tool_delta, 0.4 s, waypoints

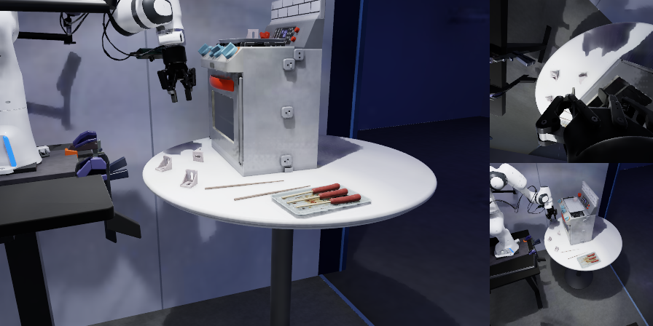R -205 166 1253, 14 98 -12, 63 0 77, 59. Camera 367, 0 29 96, 100 0 0

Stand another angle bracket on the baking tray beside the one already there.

R497516631495492480501
